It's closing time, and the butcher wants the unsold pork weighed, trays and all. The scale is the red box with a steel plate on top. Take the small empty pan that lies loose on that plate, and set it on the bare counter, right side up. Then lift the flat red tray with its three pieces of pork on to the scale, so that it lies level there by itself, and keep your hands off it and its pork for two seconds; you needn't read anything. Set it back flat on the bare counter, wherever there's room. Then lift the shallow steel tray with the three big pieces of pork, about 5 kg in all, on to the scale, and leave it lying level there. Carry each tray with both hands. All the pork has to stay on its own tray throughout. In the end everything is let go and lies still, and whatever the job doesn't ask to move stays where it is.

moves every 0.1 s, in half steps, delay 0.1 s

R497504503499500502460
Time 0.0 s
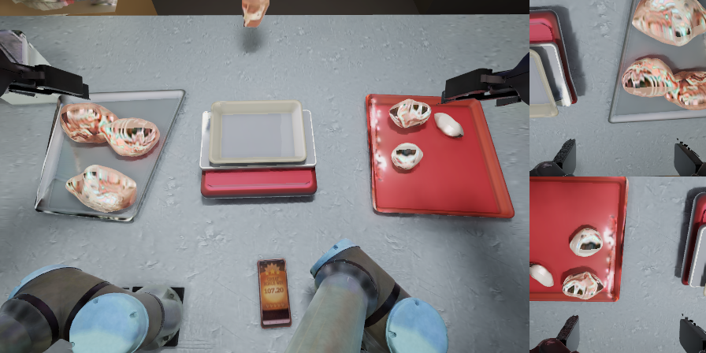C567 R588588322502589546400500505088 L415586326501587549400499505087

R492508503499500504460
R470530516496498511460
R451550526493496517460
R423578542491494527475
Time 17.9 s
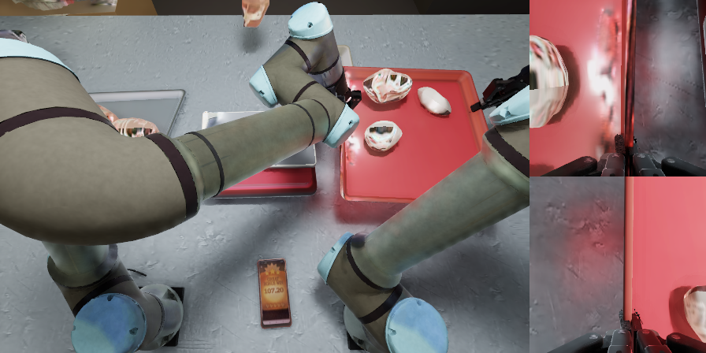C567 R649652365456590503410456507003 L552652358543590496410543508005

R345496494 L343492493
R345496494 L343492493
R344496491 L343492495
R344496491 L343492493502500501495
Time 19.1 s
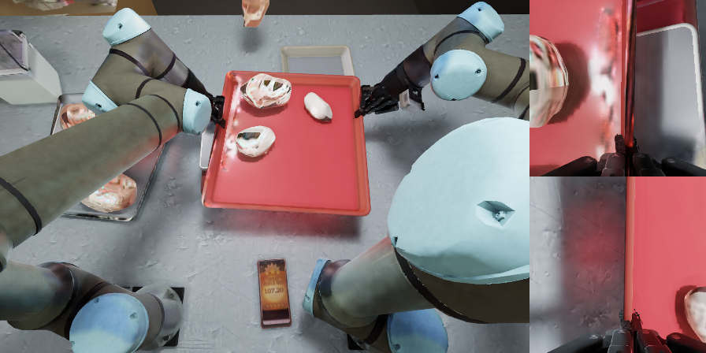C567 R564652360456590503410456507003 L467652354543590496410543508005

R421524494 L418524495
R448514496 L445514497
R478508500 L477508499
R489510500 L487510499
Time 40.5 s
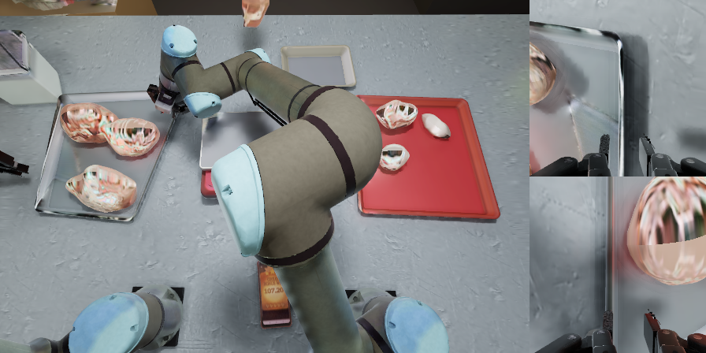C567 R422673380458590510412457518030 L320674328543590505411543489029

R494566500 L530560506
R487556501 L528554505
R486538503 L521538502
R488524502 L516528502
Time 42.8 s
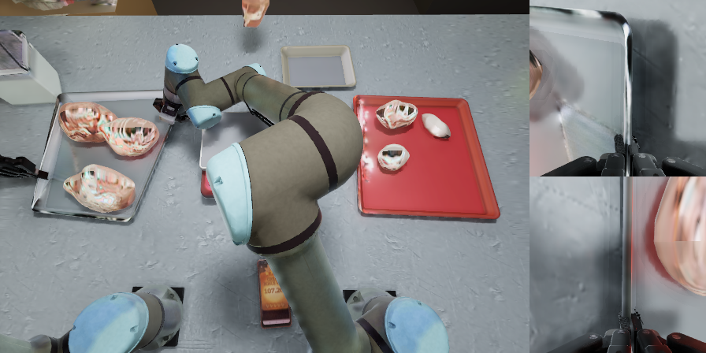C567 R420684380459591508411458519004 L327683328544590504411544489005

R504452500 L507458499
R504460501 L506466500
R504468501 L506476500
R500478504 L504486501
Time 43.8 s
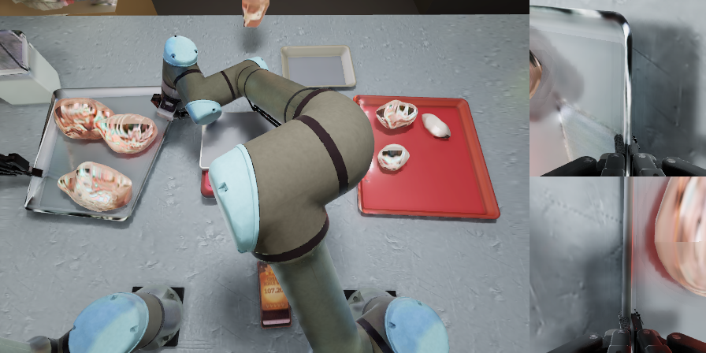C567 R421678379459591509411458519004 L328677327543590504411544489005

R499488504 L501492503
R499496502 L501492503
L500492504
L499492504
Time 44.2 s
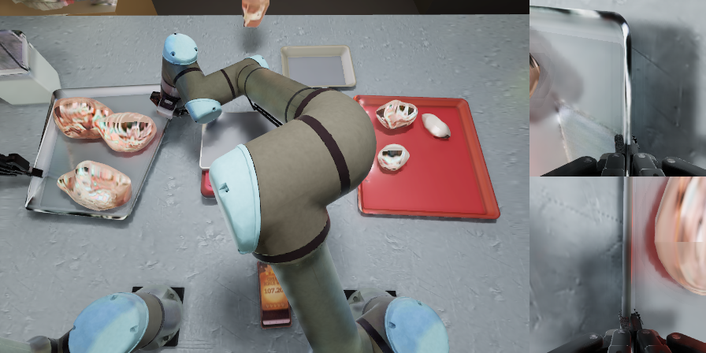C567 R421677379458590510412457519003 L328677327543590504411544489005

L499492504
L499492504
R500494500 L500486504
R500488500 L500480504
R506460500 L506450502
R511436500 L511426504
R537408500 L537398504
R556398499 L556388505
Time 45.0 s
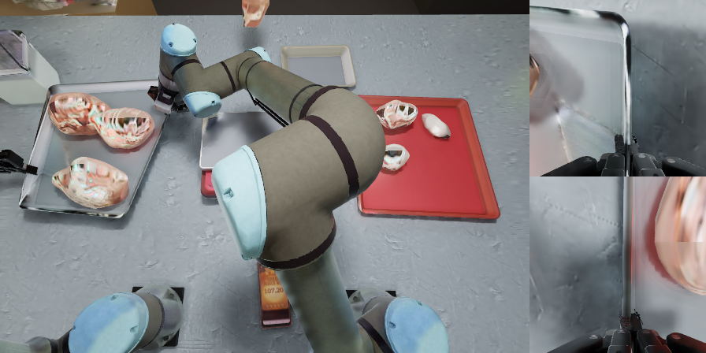C567 R423669379458590509412457519003 L330669327543590504411544489005

R594408497 L592396502
R612428495 L612414500
R636464494499500502497 L634450498
R640482496 L638468500504500501495
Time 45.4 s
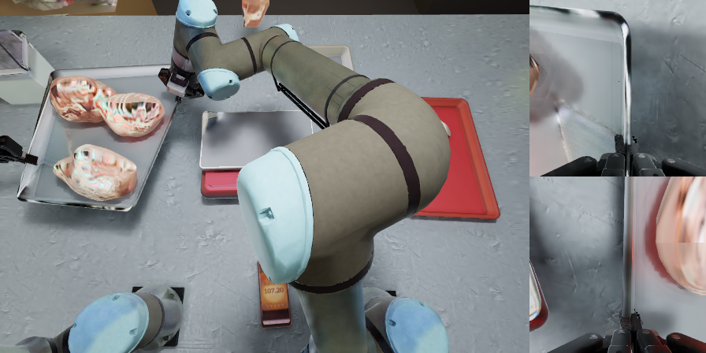C567 R439653379457590510412456518003 L346653327543590504411543489005

R645500494 L643488499
R643502497 L645488498
R644504496 L645490498
R644504496 L643490499501500503495
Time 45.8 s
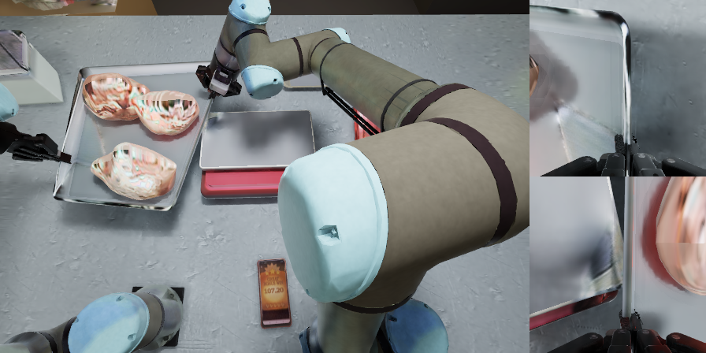C567 R465651378457590510412455518003 L372651326543590505410543489005

R645504494499502502497 L643492499
R644504496 L643492499
R642506495 L643492497
R644504496 L644492500504500501495
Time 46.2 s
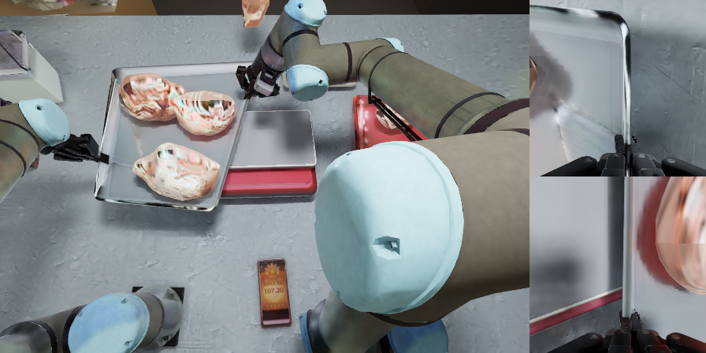C567 R491652378456589510413454519003 L398651326542591505410542489005

R645506494 L645492498
R645504494500500500498 L644492500
R640510494 L639496498
R638514495499500502498 L636502499
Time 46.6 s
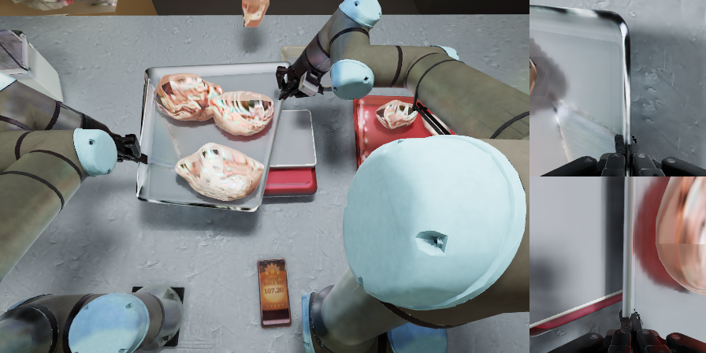C567 R517652377456589511413454519003 L424650325541591505409541489005

R619528494 L619516498
R605538495 L604528499
R569536495 L569526500
R548526498 L549514500502500501495
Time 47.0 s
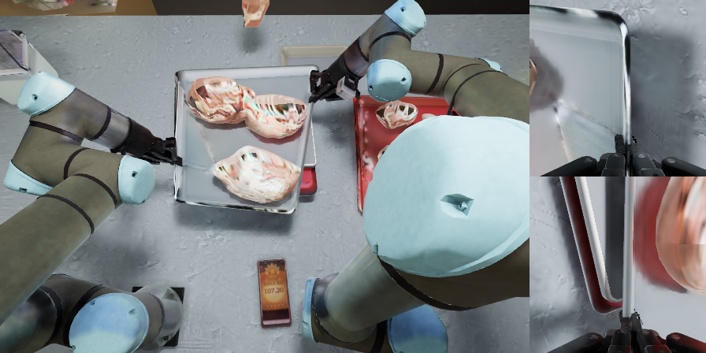C567 R538656377455589511413454518003 L445654325541591506409541490005

R520514497 L521502502
R512510498 L513498501
R501508496 L502496501
R501506498 L501496503
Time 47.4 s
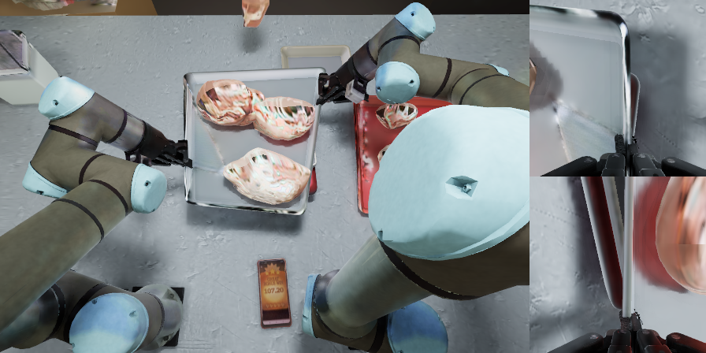C567 R542657377455589511413454518003 L449656325540591506409540489005

R501506498 L501496503
R501506498 L501494503
R501506498 L501494503
L501494503
L501494503
L501494503
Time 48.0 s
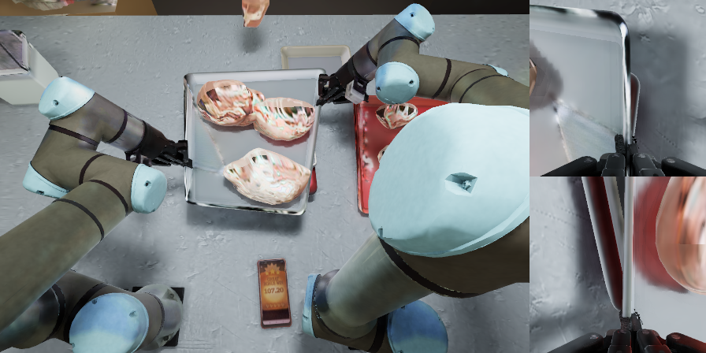C567 R542658376455589510413454519003 L449656325540591506409540489005

L501494503
L501494503
L501494503
L501494503
L501494503
L501496503
R500504500 L501498503
R500504500
R500506500 L501500503
R500504500 L501500503
R500504500
L502500501
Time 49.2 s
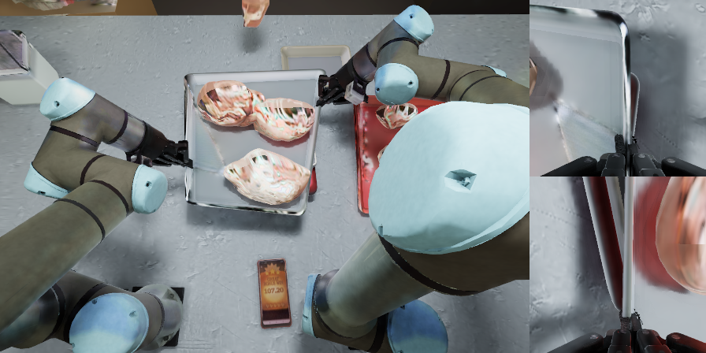C567 R542659376455589510413454519003 L449656325540591506409541490005

R500504500
hold
L502498501
R500500500502500501528 L501498503500500500525
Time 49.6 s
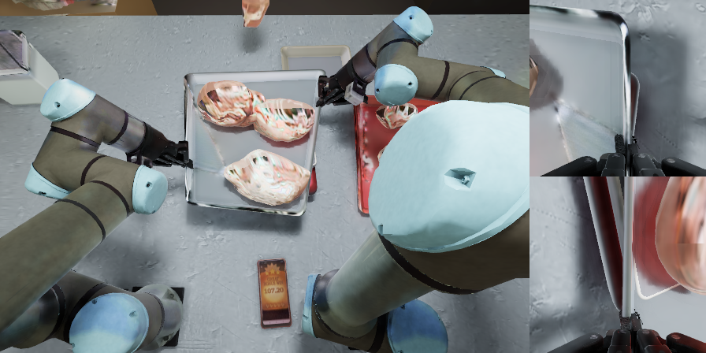C567 R542659376455589510413454519003 L449657325540591506409541490005

R500500500502500501528 L501498503500500500525
R500500500502500501528 L499498502500500500524
R499504497498500499514 L499502497500500500513
R500504496
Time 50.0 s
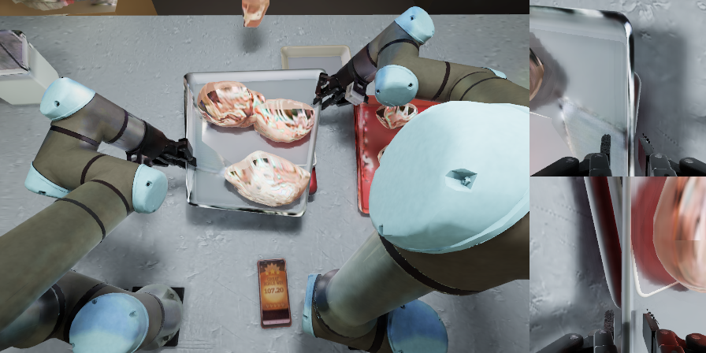C567 R543659377455588512413453518029 L450656325540591506409541490029

R499502497
hold
hold
R505488498 L494488498
R512478498 L488476497
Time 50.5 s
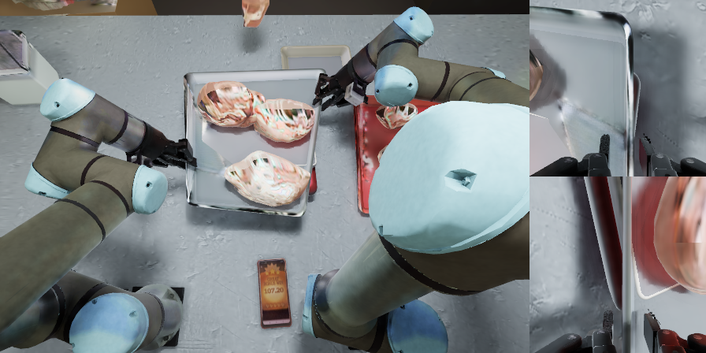C567 R543659376455589511413454519030 L449656325540591506409541490029

R529438492 L476434495
R541406489 L466406493
R537382478 L471382482
R524384473 L483384474
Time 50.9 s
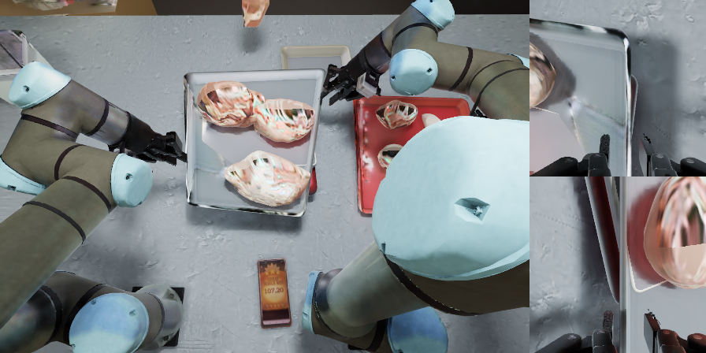C567 R547648374455589511413454519030 L445644323540591506409541490029

R510406474 L495406474
R506428479 L499430480
R502464490 L502466490
R501484496 L501484496
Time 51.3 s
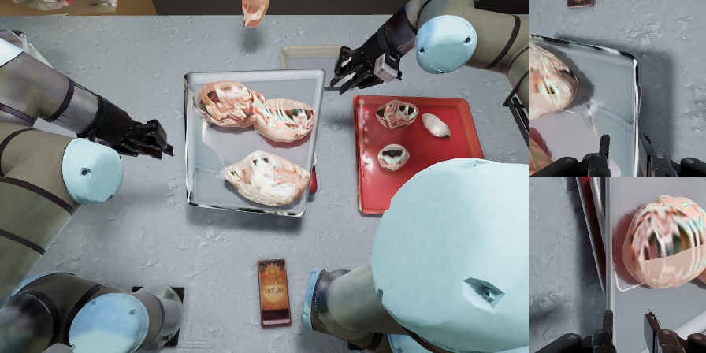C567 R549632370455589511413454519030 L443629319540591506409541490029

hold
hold
hold
hold
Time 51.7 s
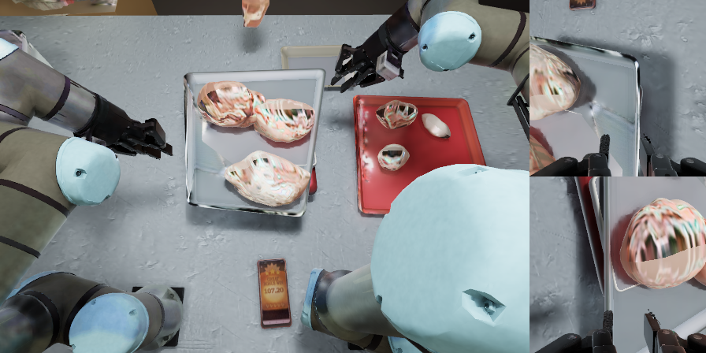C567 R549631370455589511413454519030 L444628319540591506409541490029

hold
hold
hold
hold
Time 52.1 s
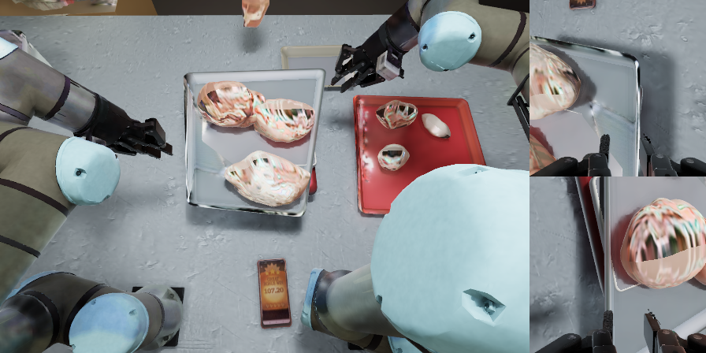C567 R549631370455589511413454519030 L444628319540591506409541490029

hold
hold
hold
hold
